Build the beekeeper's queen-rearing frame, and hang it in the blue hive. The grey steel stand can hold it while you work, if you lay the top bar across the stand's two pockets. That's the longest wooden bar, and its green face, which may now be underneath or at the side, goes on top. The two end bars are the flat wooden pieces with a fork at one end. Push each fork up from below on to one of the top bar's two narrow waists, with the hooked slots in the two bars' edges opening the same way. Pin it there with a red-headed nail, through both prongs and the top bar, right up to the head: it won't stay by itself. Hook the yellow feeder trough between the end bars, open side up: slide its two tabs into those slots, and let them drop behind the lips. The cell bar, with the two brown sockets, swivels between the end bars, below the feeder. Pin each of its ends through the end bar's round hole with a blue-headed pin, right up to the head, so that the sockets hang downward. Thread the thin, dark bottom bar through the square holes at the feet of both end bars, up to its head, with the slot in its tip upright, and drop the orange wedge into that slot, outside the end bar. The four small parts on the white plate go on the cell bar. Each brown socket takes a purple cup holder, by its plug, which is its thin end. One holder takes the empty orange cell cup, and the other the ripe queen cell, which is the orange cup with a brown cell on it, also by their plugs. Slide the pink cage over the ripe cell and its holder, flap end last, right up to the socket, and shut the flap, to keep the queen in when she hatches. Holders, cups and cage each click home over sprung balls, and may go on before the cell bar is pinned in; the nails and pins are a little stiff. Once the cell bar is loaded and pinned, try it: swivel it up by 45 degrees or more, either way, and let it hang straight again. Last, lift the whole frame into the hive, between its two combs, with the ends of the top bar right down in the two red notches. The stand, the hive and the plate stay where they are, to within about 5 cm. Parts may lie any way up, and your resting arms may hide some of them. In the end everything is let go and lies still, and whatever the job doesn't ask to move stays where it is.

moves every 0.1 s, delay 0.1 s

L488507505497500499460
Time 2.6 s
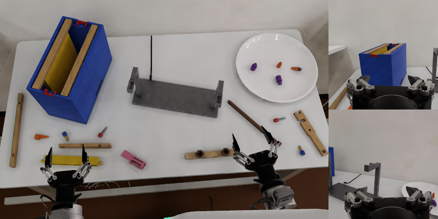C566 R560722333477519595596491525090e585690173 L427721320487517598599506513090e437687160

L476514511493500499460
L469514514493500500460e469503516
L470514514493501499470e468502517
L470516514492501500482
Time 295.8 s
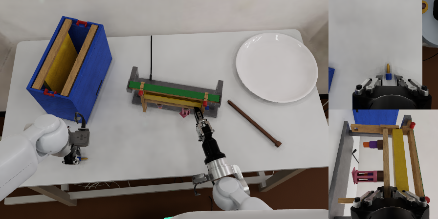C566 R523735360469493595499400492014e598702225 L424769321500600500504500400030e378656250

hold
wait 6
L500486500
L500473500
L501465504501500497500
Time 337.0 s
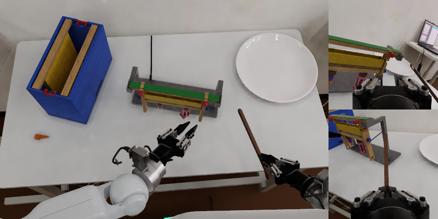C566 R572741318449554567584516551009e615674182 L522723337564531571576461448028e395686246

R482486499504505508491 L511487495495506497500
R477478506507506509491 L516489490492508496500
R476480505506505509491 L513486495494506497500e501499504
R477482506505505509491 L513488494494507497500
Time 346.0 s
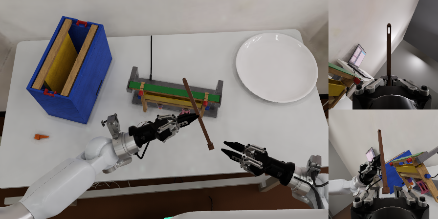C566 R541719318409499540535551579034e612689203 L523701335592471525503440420010e400689249

R496502505500492503500 L487498505503501493492
R497501505500494502500 L488499504502501495492
R498501504500496501500 L492499503502500496492
R497502503500495502500e507497518 L494499503502500496492
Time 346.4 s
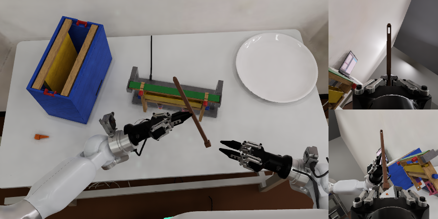C566 R539719319405495531524552582034e612691212 L518699336590461521495444417010e403691250

R496502502500494503500e508497523 L494498502501501496492
R497503503500493502500 L492498503501501496492
R496501503501492502500 L492497503502501496492
R496501504501494502500 L494498503502500497492
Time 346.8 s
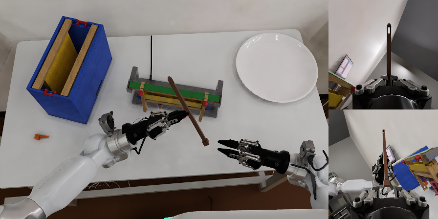C566 R537720319403491520513552584034e614691220 L515698337587455518490447416010e405692251

R497501504e504497513 L496499502
R499501502e506495506 L498499501
R501502500
hold
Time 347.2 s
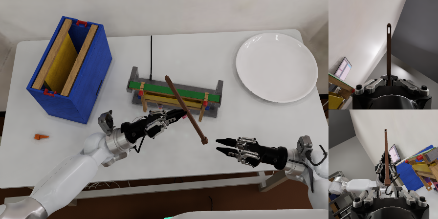C566 R537720320402489518510552585034e614691224 L515698337587454518490448415010e406693251

hold
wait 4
R493499503
R487498505499499500500
R486497503
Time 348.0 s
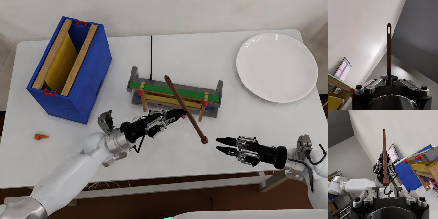C566 R536720321402490518511552585034e614691225 L514698337587453518490448415010e406693251

R488497502e505496506
R489498502e507494505
R491499500
R495498501
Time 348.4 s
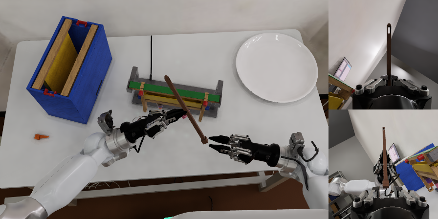C566 R531720322402490518510553584034e615690227 L514698337587453518490448415010e406693251

R495498501
R493498501
R491498501e504496504
R493499500e506495504
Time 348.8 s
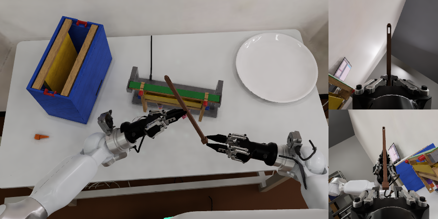C566 R529719323402490518510553584034e615690227 L514698337587453518490448415010e406693251

R498500499
hold
hold
hold
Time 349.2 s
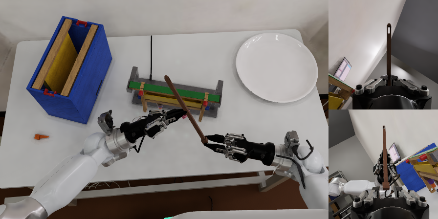C566 R528719322402490517509553584034e616689229 L514698337587453518490448415010e406693251

R500499500500500500466
R500499499500500500466
R500499499500500500477
R500500500500500500486
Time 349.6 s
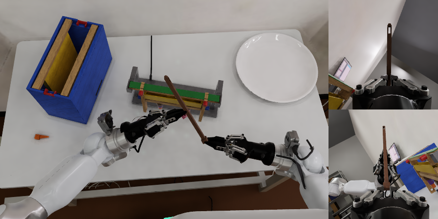C566 R528719323402490517510553584015e616689229 L514698337587453518490448415009e406693251

R500500500500500500486
R500500500500500500486
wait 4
L500500500500500500514
L500500500500500500513
L500500500500500500511
hold
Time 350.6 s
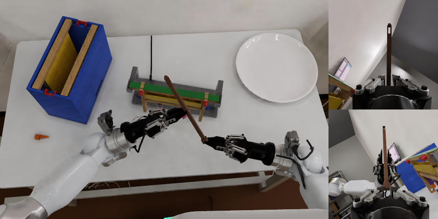C566 R528719322402490517510553584015e616689229 L514698337587453518490448415020e406693251

hold
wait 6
L493504499
L488507498
L485509499
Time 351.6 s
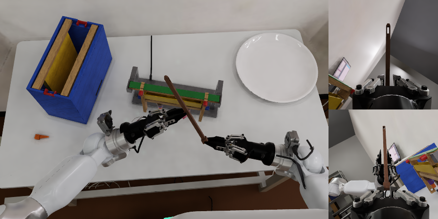C566 R528719322402490517510553584015e616689229 L513698336586453518489448415022e406693251

L491505500
L493504500
L492504500
L491505500
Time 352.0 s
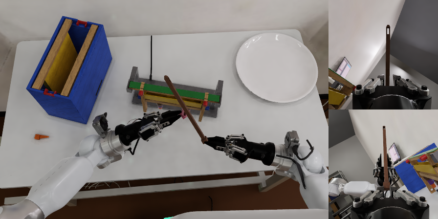C566 R528719322402490517510553584015e616689229 L510700336587453518489448415022e404693250

L492505501
L492504500
L492504500
L494503500
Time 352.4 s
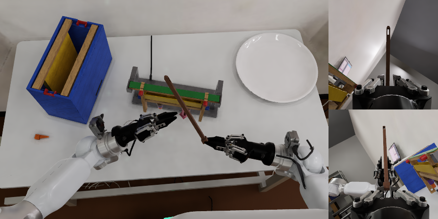C566 R528719322402490517510553584015e616689229 L507701335587453518489448415022e404692249

L497502501
L498501501
L498501501
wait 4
R514505500502499495490 L496509504499495505505
R528511500503498490490 L492518507499489510505
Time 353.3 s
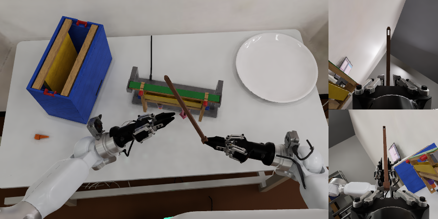C566 R528719322402491517510552585015e617689229 L506703336587455520492448415022e403692248

R525509502502499491490 L493513502499493508500
R526508503503499491490 L496511500499493507500
R530512501504498489490 L494516505499489510500
R525509503503499492490e516482508 L495512501499493508500
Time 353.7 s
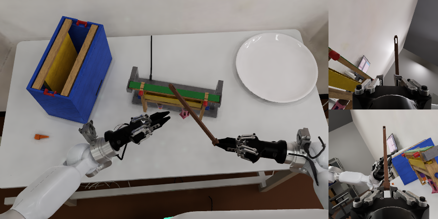C566 R538724322401503514514547587015e621684230 L502710339588467534512446417026e397689243

R525508503502499492490e516480509 L496511501500493508500
R530513501503497488490 L494516505500490510500
R526509502503498491490 L496513500499493507500
R525508503503499492490 L497512500499493507500
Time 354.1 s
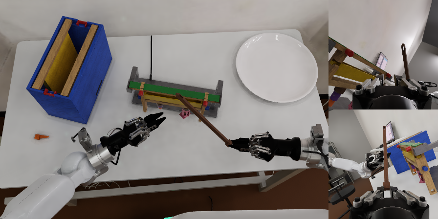C566 R548728323402515512517541590015e626677233 L498717341587479546530448420026e392686239

R530512501503498489490 L494516504499490511500
R525508502502499492490e511483506 L495512501499493508500
R525507502503499492490e511482506 L497510500499493507500e497499489
R531513500503498488490 L494517504499489510500e497500487
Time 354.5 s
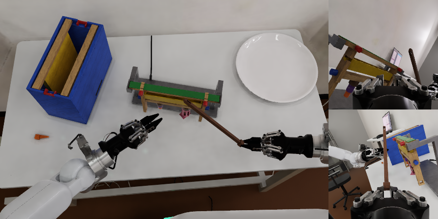C566 R558732323404526510519535592015e630672235 L495724343581492558548452426026e389683235

R526509503502499491490 L496511502499492507500
R525507503503499492490 L496510502499493507500
R529512501504498490490 L493517505499490511500
R524508502502499492490 L497513501499493507500
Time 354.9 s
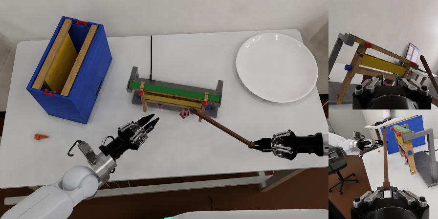C566 R568736324408537509521528594015e632668237 L492729346573503568562458434026e389683232

R525508502502499491490e507485506 L498512500499493507500
R530512501504497489490e508483507 L493518505499489511500
R526508502503498492490 L499511501499493507500
R524508507502499491490 L499511501499493507500
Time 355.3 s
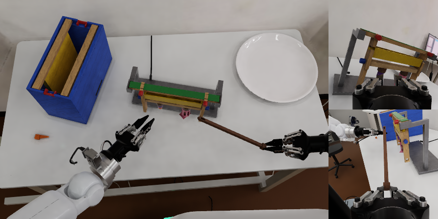C566 R578740325413548509521521595015e634663238 L488736347563513577576466444026e389684230

R526514508503498488490 L492518505499488511500
R527516516505498487490 L494522504498487512500
R524517520505498488490 L495522504498488512500
R516516525504498489490 L494518505499489511500
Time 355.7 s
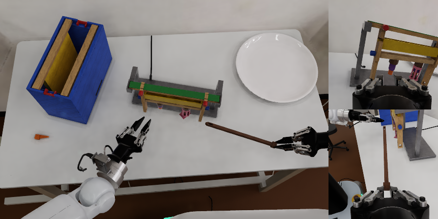C566 R589747328422562509521513597015e634662242 L484744350545524586589479459026e392687230

R510515525504498491490e495501520 L496516504499490509500e517517496
R505511523504499493490e496499518 L496515503499492508500e516515496
R503506512502499496490 L497508501499495504500
R502504510501499497490 L497506502499496503500
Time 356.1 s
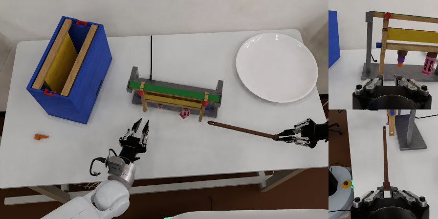C566 R593752337430570511520505598015e632662248 L482750351530530590595489471026e398693229

R503507510501499496490 L497507503500496504500
R502506511501499496490 L499507502500496504500
R501505510501500497490 L498507501499497504500
R501504509501500498490 L499504501500497503500
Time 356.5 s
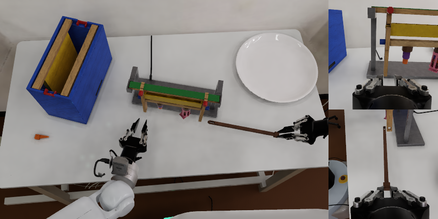C566 R594755340433574510519503598015e631663251 L480753352523532592597494477026e401695230

R502504507501499498490 L498504502500497503500
R502504507501499497490e500496507 L500505501499498502500
R501504507e500495507 L499504501500498502500
R501502506501500498490 L499502502500498502500
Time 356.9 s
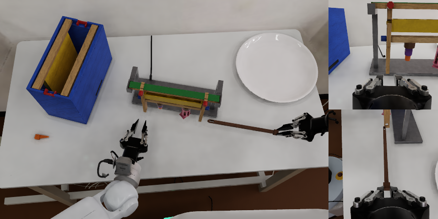C566 R595757343436576510518502598015e630663253 L479755353518533593598498482026e403697230

R502501504
hold
hold
hold
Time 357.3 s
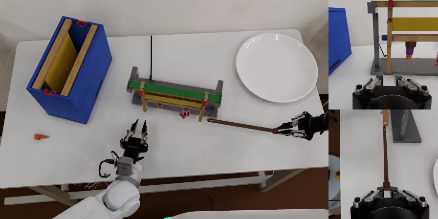C566 R595757344437577511518500598015e630662254 L479755353517534593598499482026e404698231

L503503509
L505505515
L504505515
L502505512
L501504511
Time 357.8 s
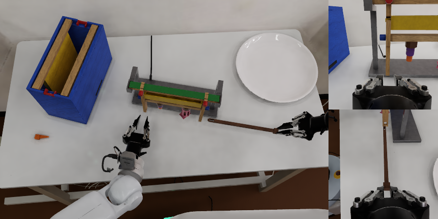C566 R595757344437577511518500598015e630662254 L480757358517534593598499482026e407699233

L501503510
L501502508
L501502507
L501502507
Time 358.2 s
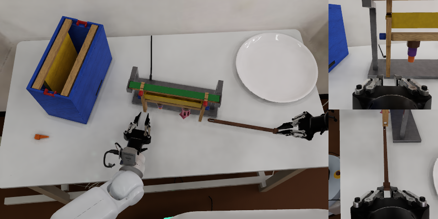C566 R595757344437577512518500598015e630662254 L481758361517534593598499482026e409700236

L501502507
L501502506
L500501504
hold
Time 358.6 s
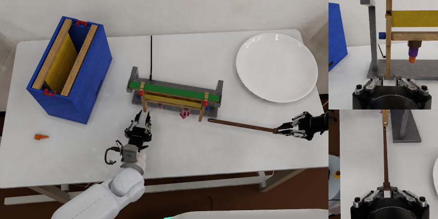C566 R595757344437577512518500598015e630662254 L481759363517534593598499482026e410700237

hold
hold
L500499501501500499474
L500499500501500500474
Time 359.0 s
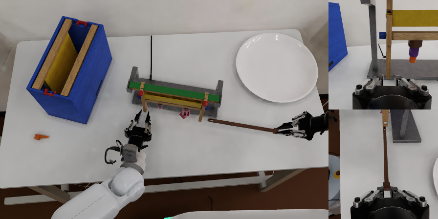C566 R595757344437577512518500598015e630662254 L481759364517534593598499482021e410700237

L500501500500500500485
L501500500500500500492
L501500499500500500492
L501500499500500500492
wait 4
R497500502
R495501503501500501490
R494501503
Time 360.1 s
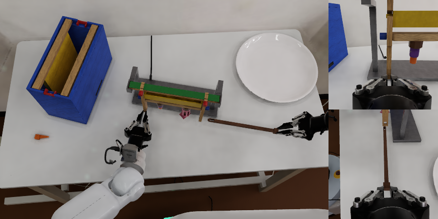C566 R595757344437577512518500598015e630662254 L481759364517533593598499483010e410701237

R492502503
R492502503501500502490
R492502503
R496502502
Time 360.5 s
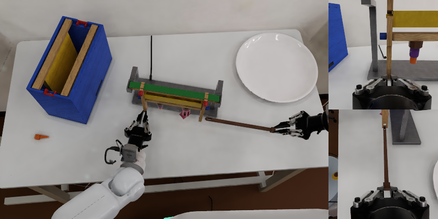C566 R593758345436576512518499598015e629663254 L481759364517533593598499483010e410701237

R498500501
hold
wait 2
R496499501
R493500501500500499490
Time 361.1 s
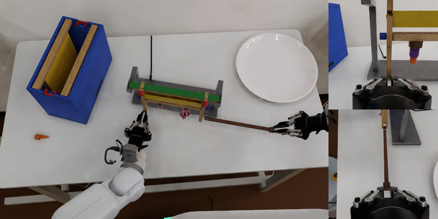C566 R592758345436575513518499598015e629664255 L481759364517533593598499483010e410701237

R494500501
R495500500
R496501500
R495501500
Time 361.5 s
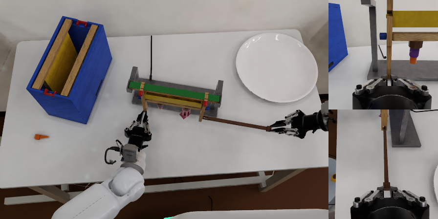C566 R589758346436576513518499598015e629664255 L481759364517533593598499483010e410701237

R495501500
R494501500
R493501500
R493501500
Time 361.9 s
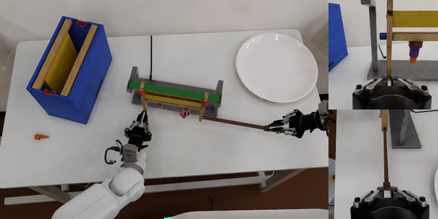C566 R588758346436576513518499598015e629664255 L481759364517533593598499483010e410701237

R492501501
R493501501
R496501500
R498501500
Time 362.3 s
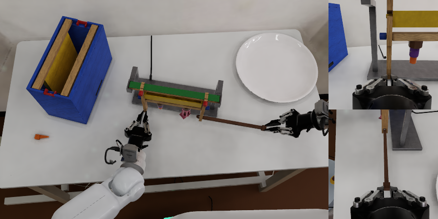C566 R585758347436576513518499598015e629664255 L481759364517533593598499483010e410701237

R499500500
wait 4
R497500500
R494500500
R495500500
R495500500
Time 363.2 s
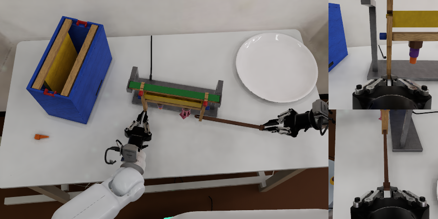C566 R584758347436576513518499598015e629664255 L481759364517533593598499483010e410701237

R493500501
R493500501
R493500501
R493500501
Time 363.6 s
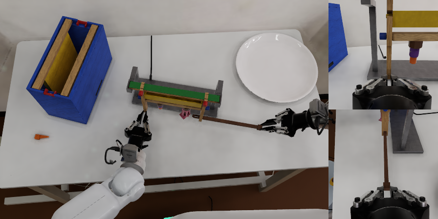C566 R582758347436576513518499598015e629664255 L481759364517533593598499483010e410701237

R492500501
R492500501
R492500501
R493500501
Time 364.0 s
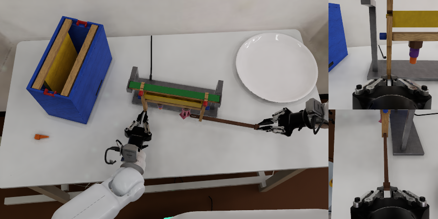C566 R579758348436576513518499598015e628665255 L481759364517533593598499483010e410701237

R493500501
R493500501
R493500501
R492500501
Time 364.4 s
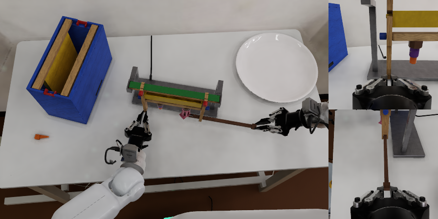C566 R577758348436576513518499598015e628665255 L481759364517533593598499483010e410701237

R492500502
R493500501
R493499501
R492499502
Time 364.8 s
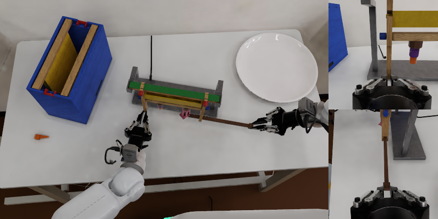C566 R574758348436576513518499598015e628666256 L481759364517533593598499483010e410701237

R493500502
R492500502
R492500501
R492499501
